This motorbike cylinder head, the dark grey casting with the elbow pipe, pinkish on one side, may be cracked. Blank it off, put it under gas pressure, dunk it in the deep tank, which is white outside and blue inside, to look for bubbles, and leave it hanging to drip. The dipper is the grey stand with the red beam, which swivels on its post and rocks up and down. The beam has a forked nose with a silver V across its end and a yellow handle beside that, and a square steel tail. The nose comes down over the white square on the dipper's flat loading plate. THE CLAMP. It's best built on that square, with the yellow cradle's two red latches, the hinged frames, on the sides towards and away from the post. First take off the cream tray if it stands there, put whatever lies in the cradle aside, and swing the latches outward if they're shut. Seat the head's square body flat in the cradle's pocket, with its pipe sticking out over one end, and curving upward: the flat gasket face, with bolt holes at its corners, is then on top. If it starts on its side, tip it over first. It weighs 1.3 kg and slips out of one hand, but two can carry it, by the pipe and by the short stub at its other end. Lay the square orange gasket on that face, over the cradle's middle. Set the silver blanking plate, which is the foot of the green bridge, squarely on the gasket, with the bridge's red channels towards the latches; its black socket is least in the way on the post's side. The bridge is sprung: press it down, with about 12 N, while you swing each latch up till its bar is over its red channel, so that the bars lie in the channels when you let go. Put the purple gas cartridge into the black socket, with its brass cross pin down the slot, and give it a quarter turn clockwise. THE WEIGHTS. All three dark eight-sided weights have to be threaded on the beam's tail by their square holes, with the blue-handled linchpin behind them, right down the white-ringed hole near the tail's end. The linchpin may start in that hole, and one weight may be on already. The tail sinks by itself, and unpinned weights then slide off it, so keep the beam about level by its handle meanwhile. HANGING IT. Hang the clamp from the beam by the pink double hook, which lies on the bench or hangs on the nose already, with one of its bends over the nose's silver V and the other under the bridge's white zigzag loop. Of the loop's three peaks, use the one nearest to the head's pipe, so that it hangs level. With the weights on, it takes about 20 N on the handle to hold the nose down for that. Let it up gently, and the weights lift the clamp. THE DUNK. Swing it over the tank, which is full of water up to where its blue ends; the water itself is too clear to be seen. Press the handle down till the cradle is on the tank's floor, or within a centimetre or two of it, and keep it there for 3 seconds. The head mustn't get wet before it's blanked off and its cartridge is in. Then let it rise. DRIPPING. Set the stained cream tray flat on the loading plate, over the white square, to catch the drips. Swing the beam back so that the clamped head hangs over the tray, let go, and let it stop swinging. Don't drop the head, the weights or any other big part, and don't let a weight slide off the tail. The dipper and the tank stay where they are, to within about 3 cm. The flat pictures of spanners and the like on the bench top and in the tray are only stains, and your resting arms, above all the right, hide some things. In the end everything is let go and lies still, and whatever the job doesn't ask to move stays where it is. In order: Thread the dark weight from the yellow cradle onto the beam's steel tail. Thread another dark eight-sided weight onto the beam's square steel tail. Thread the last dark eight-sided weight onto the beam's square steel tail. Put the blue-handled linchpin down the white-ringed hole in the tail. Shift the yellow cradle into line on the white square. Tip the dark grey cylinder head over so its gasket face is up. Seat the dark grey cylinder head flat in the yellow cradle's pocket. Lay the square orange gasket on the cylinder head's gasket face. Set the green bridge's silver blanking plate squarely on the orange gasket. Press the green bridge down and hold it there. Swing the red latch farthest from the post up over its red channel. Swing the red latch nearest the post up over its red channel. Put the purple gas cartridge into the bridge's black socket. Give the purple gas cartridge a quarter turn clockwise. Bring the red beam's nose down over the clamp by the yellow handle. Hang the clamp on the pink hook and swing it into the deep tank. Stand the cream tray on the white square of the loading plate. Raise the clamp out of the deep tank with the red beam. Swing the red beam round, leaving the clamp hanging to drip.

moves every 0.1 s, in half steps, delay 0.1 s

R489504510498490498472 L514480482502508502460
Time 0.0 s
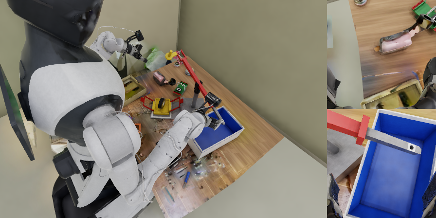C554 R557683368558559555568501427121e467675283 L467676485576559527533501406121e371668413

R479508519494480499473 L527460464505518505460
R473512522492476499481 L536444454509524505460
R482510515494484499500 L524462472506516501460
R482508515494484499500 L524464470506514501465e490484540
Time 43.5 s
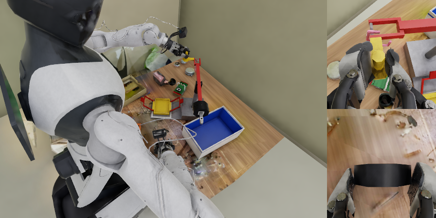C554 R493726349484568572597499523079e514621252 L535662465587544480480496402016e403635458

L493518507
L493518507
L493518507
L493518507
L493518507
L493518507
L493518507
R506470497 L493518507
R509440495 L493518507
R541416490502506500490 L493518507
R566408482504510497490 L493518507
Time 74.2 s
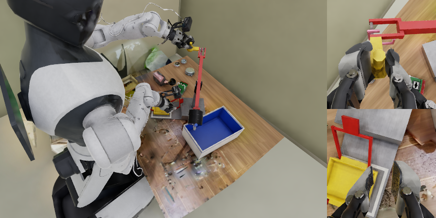C554 R512707398561575524525510404026e450676309 L538640459589545492475533409017e404629461

L492522517501496504500
L492522517501496504500
L492522517501496506500
L492522517501496506500
L492522517501496506500
L492522517501496506500
L492522517501496506500
L492522517501496506500
L492522517501496506500
L492522517501496506500
L492522517501496506500
L492522517501496506500
L492522517501496506500
L492522517501494506500
L492522517501494506500
L492522517501496506500
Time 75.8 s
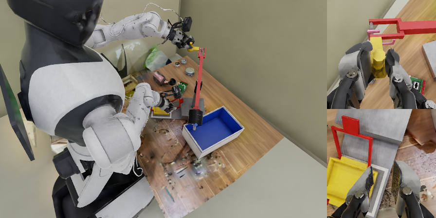C554 R512707398561575524525510404026e450676309 L538640459589545492475533409017e404629461

L492522517501496506500
L492522517501496506500
R503516510509488507500 L492522517501496506526
R509530519518474512500 L492522517501496506526
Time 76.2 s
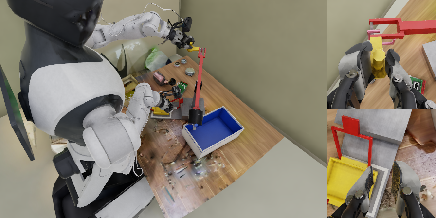C554 R512708399560576526527512404026e450676308 L538640459589545492475533409020e404629461

R518536516522472511500e495502462 L492522515501496506519
R519536518522472513500e478498475 L493520509
R512546516516482514500 L477486491
R521548517511488508500 L454466490
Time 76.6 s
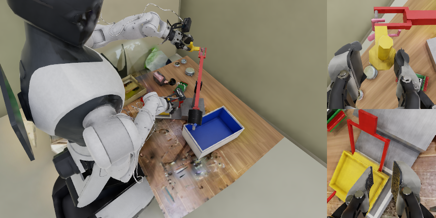C554 R514714404546574549544529415026e452677302 L536643462588548495477533408042e403629461

R512538514505490505500 L459464496
R518536516 L456496502504506512536
R520538525 L445530508508510525536
R513530520 L462520514507506517524
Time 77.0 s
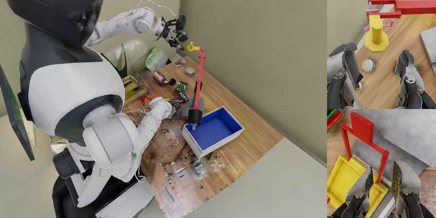C554 R517722408541574554547533418026e454677303 L527641461584554493472532410062e397626463

R503512508500500502480 L473528510507508517506
R498504502500500502480 L469550512510510525500
R498502500500500500487 L474546516507508521500
R496506499 L474544514507508521500
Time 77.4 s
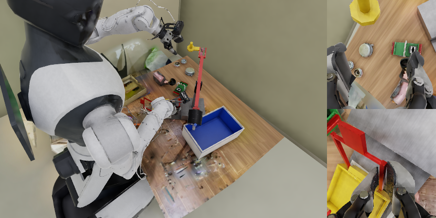C554 R519723410541573554547534419010e455677306 L520649464575566492462532413077e396624464

R496506499 L468554517510510525500
R496506499 L476544514507508521500
R488500498 L475544512507508521500e516506496
R480494499 L470552514508510525500e520504495
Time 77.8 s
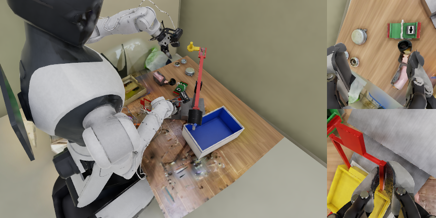C554 R519723410542573554547534418009e454677306 L514660467561579492450530419077e397623464

R478492501 L475546512505508521500
R478488503 L476546514507508523500
R477484505 L472552514510512525500
R481484507 L475544512507510521500
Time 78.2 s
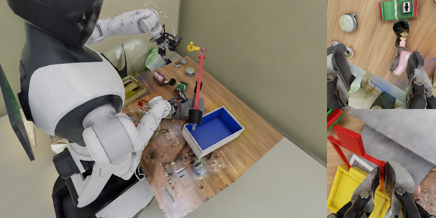C554 R515723409541574553547533418008e453677305 L509669470548588493441525423077e400623464

R489488506502500500518 L474546514507508521500
R499492504502500500518 L472552514508510525500
R499492504502500500513 L475546512507508521500
R501494504 L475544512507508521500e522480501
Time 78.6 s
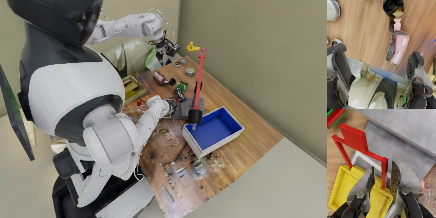C554 R513722410541574553547533418023e452677305 L503680473532595495433519428077e404623463

R501494504 L470552516510510527500e528476500
R501496504 L474544516507510523500
R500496502 L476542514507510521500
L474544514507508523500
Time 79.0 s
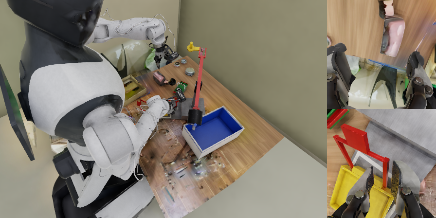C554 R513721410541574554547533418024e452677305 L497691476514599499425510434077e410620463

L473546512507508521500e531486493
L487524506504504512500e520476499
L487516510506504511500
L491518507506506511500
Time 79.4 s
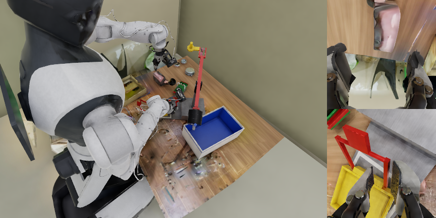C554 R513721410541574554547534418024e452677305 L493697478504600502422504437077e414619462

L489522506503506510500
L491516507503504508500
L491512507503502508500
L494510503503502506500
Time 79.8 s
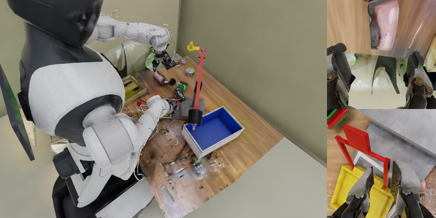C554 R513721410541574554547534418024e452677305 L491702479497600504420500439077e417616461

L494508503503504506500
L496510503501504506500e520478495
L495508505503502506500
L495504507
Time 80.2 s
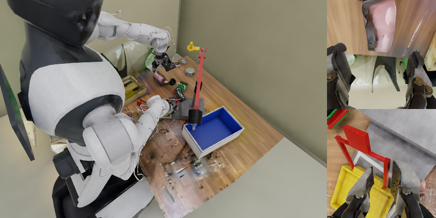C554 R513721410541574554547534418024e452677305 L489704479493600506419498441077e420614460

hold
Le508492497
Le508492499
L502496500
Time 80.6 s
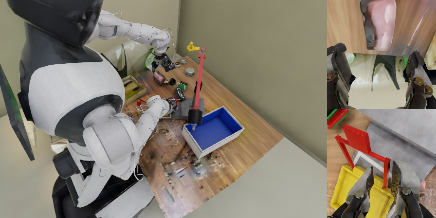C554 R513721410541574554547534418024e452677305 L489705480492600506419498441077e421613460

hold
hold
hold
hold
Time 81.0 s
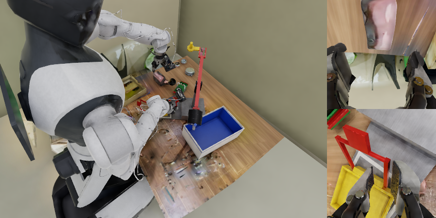C554 R513721410541574554547534418024e452677305 L489704480492600507419498441077e421612460

hold
hold
R500502502507490503500 L506522497506502499500
R500506502511480507500 L509546495512504496500
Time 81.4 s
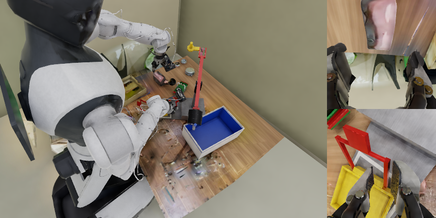C554 R513721411539573555548535420024e452677304 L490705480493599508419499441077e421613460

R507510493511480508500 L504558487510504497500
R505512493511480508500 L499556490506504497500
R505510495513480506500 L497550494
R507512495511480507500 L495546497e518512487
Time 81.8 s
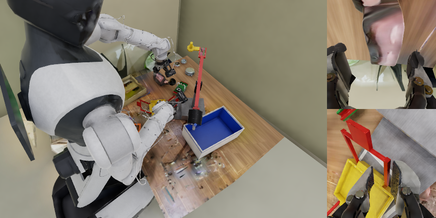C554 R512721412526569568558545432024e456677300 L492714479497599514418505443077e423617458

R507510493505490503500 L496528501e517500490
R507508493500498502481 L497520505
R502504498500500500481 L497522505
R502504498498500500488 L496526501
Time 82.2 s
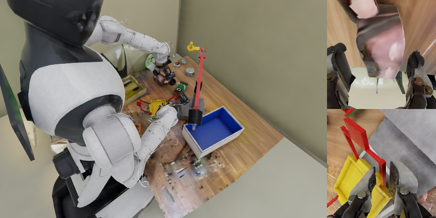C554 R513722411519567572561549438008e458677298 L492720478497599514418505443077e425619456

R502504498 L494520501
R502504498 L496510501
R500504498 L496506501e508496497
L496504501500500502460e506494497
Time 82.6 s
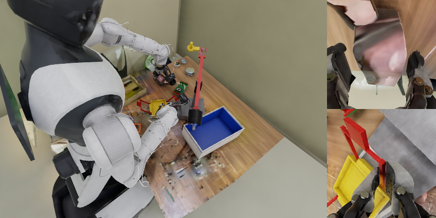C554 R513722411519567572561549438008e458677298 L491723478497599514418505443078e426620455

L496502503500500502460
L494504501500500502460
L493506497500500502460
L493506497500500502460
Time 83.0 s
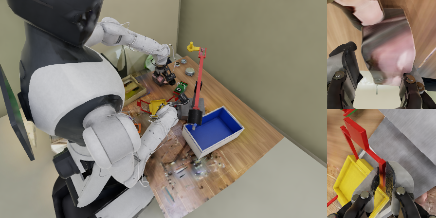C554 R513722411520567572561549438008e458677298 L492722479497599514418506443054e427619455

L493506497500500502460
R501500496501502492500 L494506499
R501496494501504482500 L494506499
R499494492503506477500 L493506497
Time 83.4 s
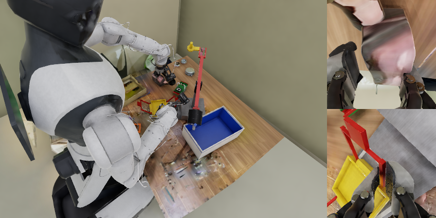C554 R513722411523566572562547437008e457677298 L492722479497599515418506443054e427619455

R497496492501506480500 L493506497
R497496492501506480500 L494506499
R497496494501506480500 L494506499e508488499
R495496495501504480500 L493506497e510486499
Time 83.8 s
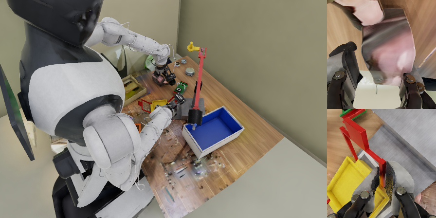C554 R514721410536560571566537435008e454677295 L492722479497599515418506443054e427619455

R495496495501504478500 L494504499
R497496492501506478500 L494504499
R495496495501506480500 L494504499
R493498497501502490500 L494504499
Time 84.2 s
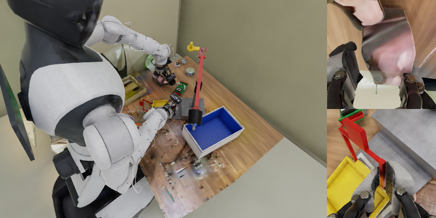C554 R514719409550552570569525432008e451676292 L492722479497599515418506443054e428617455

R494502499 L494504499
R496502501500500500518 L494504499
R496500501500500500518 L494504499
R496500501500500500514 L494504499
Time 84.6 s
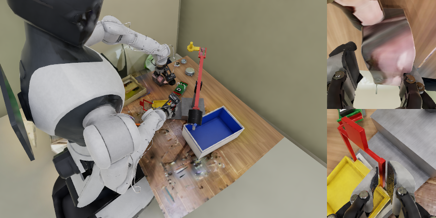C554 R514720408551552569569524432022e450676292 L492722479497599515418506443054e428617455

R496496503 L494504499
R498496502 L494504499
R500496502 L494504499
L494504499
L494504499
L494504499
L494504499
L494504499
L494504499
L494504499
L494504499
L494504499
L494504499
L494504499
R483484480500498500500 L493504497502502498490
R466468462500496500500 L491502495505502493490
